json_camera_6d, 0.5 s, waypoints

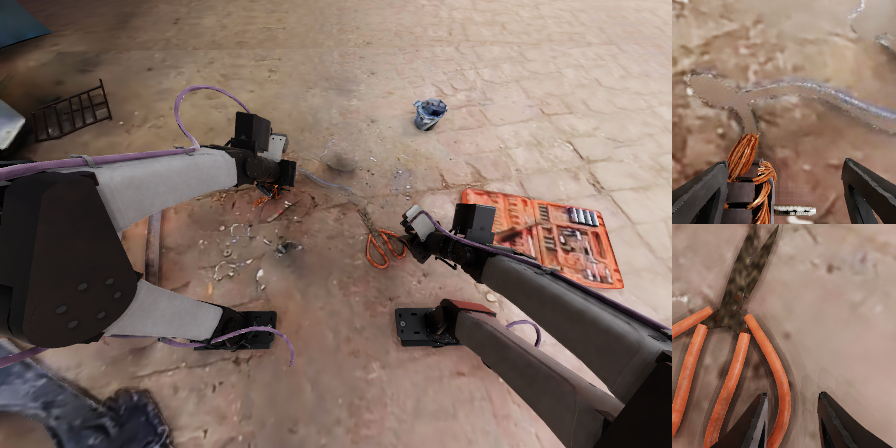R 201 34 556, -41 -14 90, 74 -63 24, 29. L -163 -156 577, 10 -20 97, 98 16 -7, 67. Camera 560, 0 -37 -93
{"right": {"position": [0.201, 0.034, 0.556], "rotation": [-0.531, -0.767, -0.361, 0.739, -0.627, 0.245], "gripper": 0.029}, "left": {"position": [-0.163, -0.156, 0.577], "rotation": [0.144, -0.967, -0.211, 0.984, 0.162, -0.071], "gripper": 0.067}}

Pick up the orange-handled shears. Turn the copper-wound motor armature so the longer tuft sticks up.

{"right": {"position": [0.193, 0.039, 0.562], "rotation": [-0.528, -0.762, -0.373, 0.728, -0.633, 0.263], "gripper": 0.028}, "left": {"position": [-0.187, -0.136, 0.547], "rotation": [0.150, -0.965, -0.213, 0.983, 0.169, -0.073], "gripper": 0.066}}
